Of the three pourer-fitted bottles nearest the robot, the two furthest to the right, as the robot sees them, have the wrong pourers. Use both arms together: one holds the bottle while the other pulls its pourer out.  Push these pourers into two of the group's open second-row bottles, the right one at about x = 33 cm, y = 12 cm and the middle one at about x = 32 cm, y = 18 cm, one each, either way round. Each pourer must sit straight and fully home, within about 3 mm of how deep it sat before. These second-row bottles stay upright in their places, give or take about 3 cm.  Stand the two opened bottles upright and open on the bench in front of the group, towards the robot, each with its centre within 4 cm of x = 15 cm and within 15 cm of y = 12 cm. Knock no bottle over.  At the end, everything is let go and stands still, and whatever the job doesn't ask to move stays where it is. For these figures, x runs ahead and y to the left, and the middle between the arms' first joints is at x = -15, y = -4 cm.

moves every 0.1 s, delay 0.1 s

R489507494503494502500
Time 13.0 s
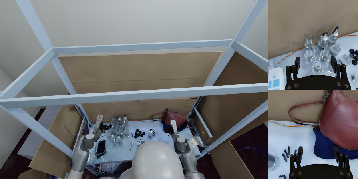C545 R577767386491557582599496514070e604759260 L434738382520557580597500475070e398731260

R479514489506487503500
R476522483505485503500
R477524482504485503500
R477524482505485503500
R477523483505485503500
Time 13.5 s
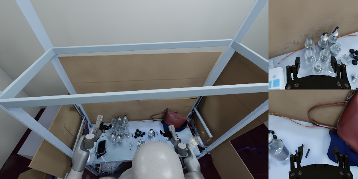C545 R566772380468546583593500536070e612754252 L434738382520557580597500475070e398731260

R476524482505485503500
R476522483505485503500
R487516489502491502500
R489513491502493502500
R485512491504491502500
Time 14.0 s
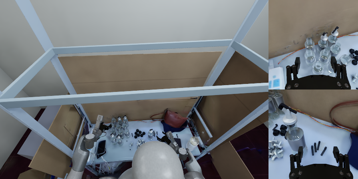C545 R555780373448536577583501556070e617750248 L434738382520557580597500475070e398731260

R485515490503490502500
R492509494502495501500
R494506496502496501500
R492505495502495501500
R493507496501495501500
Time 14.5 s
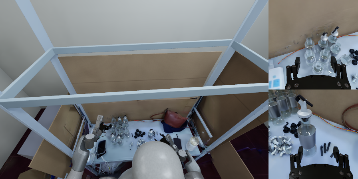C545 R550784370437530572576501565070e617749248 L434738382520557580597500475070e398731260

R494505497502496501500
R495504497502497501500
R494504496501497501500
R494504497501496500500
R495504498501497500500
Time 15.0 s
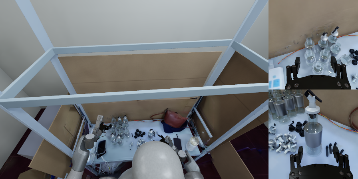C545 R547787367432527568571501570070e617750249 L434738382520557580597500475070e398731260

R498502499
hold
hold
hold
R488501507
R478502515
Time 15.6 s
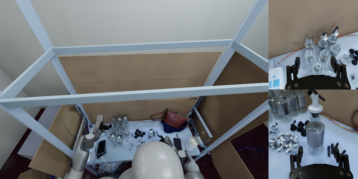C545 R545788368431527567570500572070e616751251 L434738382520557580597500475070e398731260

R476502521
R480504521
R486503516
R489502513
R491503511
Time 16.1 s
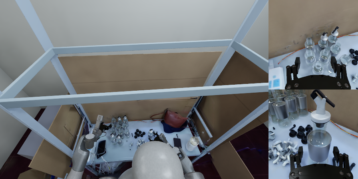C545 R535790375431526567570500572070e611756258 L434738382520557580597500475070e398731260

R493503509
R497501505500500500460
R499500502500500500460
R500500501500500500460
R500501500500500500460
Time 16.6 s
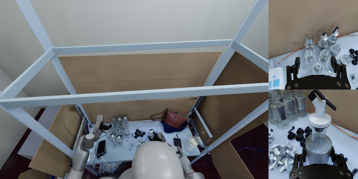C545 R533790377431526567570500572052e609757261 L434738382520557580597500475070e398731260

R500501500500500500460
R500501500500500500460
R500491500
R500481500
R500483500
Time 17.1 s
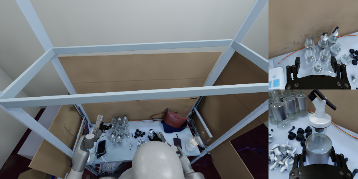C545 R533789377431527567569500572052e609757261 L434738382520557580597500475070e398731260

R501492501
R501498500
R501498501
R501498501
R501498501
R501498501
R501498500
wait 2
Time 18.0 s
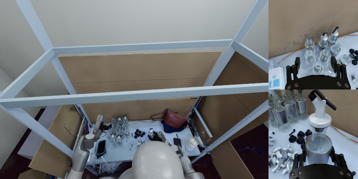C545 R533786377431526567569500572052e610756259 L434738382520557580597500475070e398730259

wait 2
R501499486500498500490 L501502494499504501500
R502500471500496500490 L501504489498508502500
R502502463500495500490 L499505487498508502500e487473483
R501503462499495500490 L498507486498508502500e489473484
R501503462499495500490 L499510484497509503500
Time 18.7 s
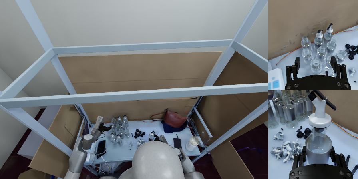C545 R534785367427525564566500575052e614753254 L435738378528558577594500465070e396725256

R502503462499495500490 L499509485496508503500
R500503462499494500490 L499507486497508502495
R497502463499494499490 L499506487498509502495
R491502465499494499490 L499507486498509502500e497487492
R485502466500493500490 L499506486497508502500e497487493
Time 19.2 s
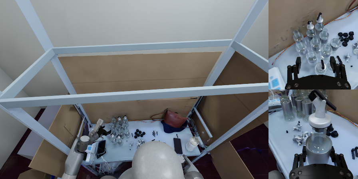C545 R535785349422526557559500581052e620746244 L436740370538562569586502450066e394719251

R477502472500493500490 L499508486497508503500
R470502477499494500490 L500506487498509502500
R465500486499495501490 L500506486498509502500
R463500492499496501490 L499506487498508502500
R463498498500496500490 L500506487497508502500
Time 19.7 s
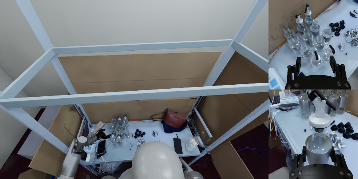C545 R520786337416527548550500587052e618747243 L437743362547566558576503435065e393714248

R463498501500496501490 L499505486497509502500
R463497503501496501490 L500505487498509502494
R463499502500496500490 L500505487498508502494
R462499502500496500490 L500505486498509502495
R462499502500496501490 L499505487498509502500
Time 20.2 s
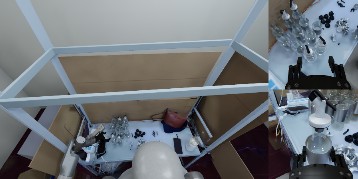C545 R502786337413527542543500590052e609755248 L438745355554570547564502423060e393712247

R463499502500496501490 L499506488498509502500
R463499502500496500490 L500505488498509502500
R462499502500496500490 L500505488498508502500
R462498502500496501490 L500505488498509502500
R463499502500496500490 L500506489498509502500
